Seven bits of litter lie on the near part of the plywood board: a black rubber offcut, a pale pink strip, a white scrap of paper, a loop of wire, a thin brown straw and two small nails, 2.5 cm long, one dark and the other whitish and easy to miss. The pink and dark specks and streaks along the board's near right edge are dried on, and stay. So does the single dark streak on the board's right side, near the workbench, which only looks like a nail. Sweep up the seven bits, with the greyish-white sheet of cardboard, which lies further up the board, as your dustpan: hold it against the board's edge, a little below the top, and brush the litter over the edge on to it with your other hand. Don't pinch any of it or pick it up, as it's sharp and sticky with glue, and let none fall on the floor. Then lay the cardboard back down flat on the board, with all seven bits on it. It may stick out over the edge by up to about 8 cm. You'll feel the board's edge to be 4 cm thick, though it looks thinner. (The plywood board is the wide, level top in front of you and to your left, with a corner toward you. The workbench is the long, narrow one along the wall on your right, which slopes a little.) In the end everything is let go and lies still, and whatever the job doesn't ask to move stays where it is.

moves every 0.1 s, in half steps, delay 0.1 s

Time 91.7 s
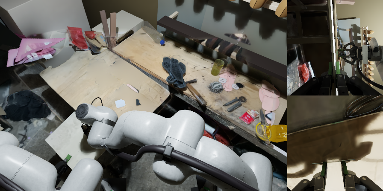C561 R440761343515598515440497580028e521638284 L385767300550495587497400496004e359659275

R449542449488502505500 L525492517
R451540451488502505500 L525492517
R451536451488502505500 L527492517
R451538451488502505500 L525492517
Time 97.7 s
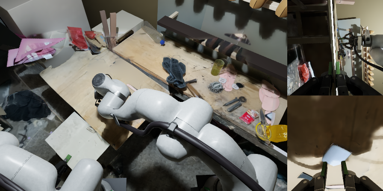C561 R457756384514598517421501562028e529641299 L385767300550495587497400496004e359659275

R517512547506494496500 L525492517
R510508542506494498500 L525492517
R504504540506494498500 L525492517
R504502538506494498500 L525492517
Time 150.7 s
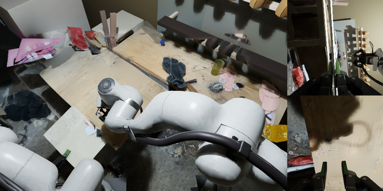C561 R468727352506599511425497566029e550608281 L389757307549491587495400492004e363650278

R581474520 L539488550
R585472519 L539488552496500504497
R593470523 L545488558496500504497
R577474520 L537486548
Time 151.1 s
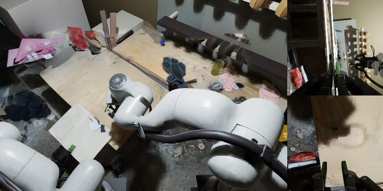C561 R479724355506599511425497566029e557605279 L394757313548492587495400493004e365649282

R579472520 L541486550
R583472520 L541488552496502504497
R593470521 L545488556496502504496e527462517
R577476520 L539488546e523464511
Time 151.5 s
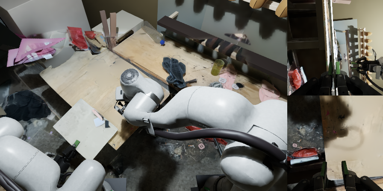C561 R490721357506599511425497566029e563601277 L399757320549492587495400494004e367647285

R575474518 L545486554
R571474518 L547486558496500504496
R563478517 L547488556496500506496
R545482514 L549490553496502506497
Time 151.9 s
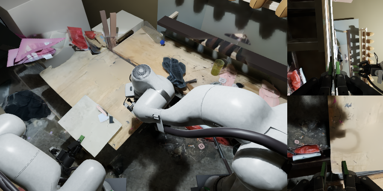C561 R501718360506599511425497566029e569599274 L406757328549493587495400495004e370645288

R526488509 L545492548496502506496
R514492505 L536494540
R508496506 L528496533
R506496508 L523500527
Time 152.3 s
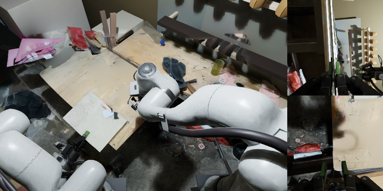C561 R503717360505599511425497566029e571598273 L411758333549494587496400496004e372644291

R506496508 L515498517
R504496506 L513502515496502504497
R502498502 L513506513496502504497
L513506513496502504497
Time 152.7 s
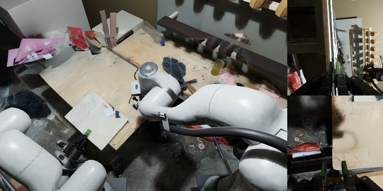C561 R504717361505599512424496565029e571598273 L412759335549496587497400497004e373644292

L515508515496502504497
L517512515496502504497
L517512513
L515508509
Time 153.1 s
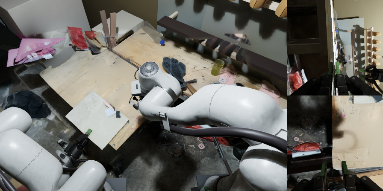C561 R504717361505599512424496565029e571598273 L413760336549497587498400498004e373644293

L512506507
L510504505
L508504506
L508504506
L508504506
